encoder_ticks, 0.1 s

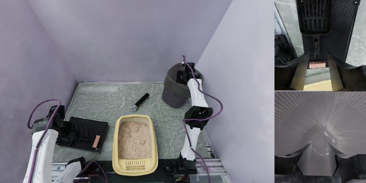R joints -8 132 137 -50 1 0, 578 -390 210, 71 -11 -69, -14 -99 0, 43. L joints 16 61 63 -77 -19 -64, 173 379 186, 16 38 -91, 98 -17 10, 45. Camera -50 -2 858, 63 -4 -78, -3 -100 3
1959,3549,3610,1483,2056,2045,43,2225,2742,2770,1174,1832,1325,45

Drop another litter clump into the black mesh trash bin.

1959,3512,3590,1522,2050,2043,43,2225,2742,2770,1174,1832,1325,45
